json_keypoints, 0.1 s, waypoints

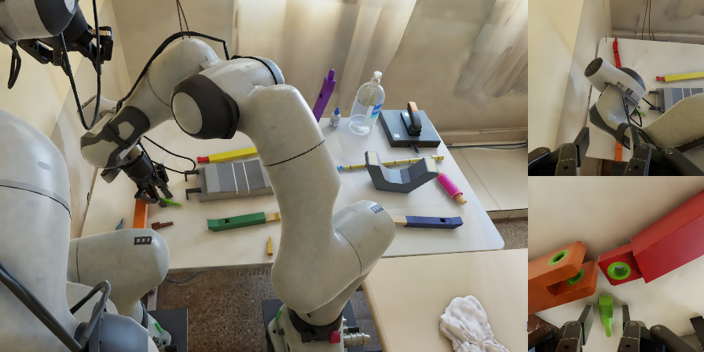R 415 146 15, -19 -45 -87, 92 -38 0, 34. L 312 223 530, 42 4 -90, 9 -100 0, 48. Camera -317 -1 922, 66 -13 -74, -12 -99 7
{"right": {"points": [437.5, 200.4, 119.5, 390.0, 156.8, 14.7, 440.2, 136.2, 14.5]}, "left": {"points": [261.2, 218.0, 639.0, 315.2, 189.0, 530.4, 309.1, 256.3, 530.5]}}

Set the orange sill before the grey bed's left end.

{"right": {"points": [435.8, 200.2, 120.0, 388.9, 155.5, 15.4, 438.7, 135.2, 15.6]}, "left": {"points": [260.3, 217.9, 639.2, 314.4, 188.6, 530.6, 308.2, 256.6, 530.7]}}
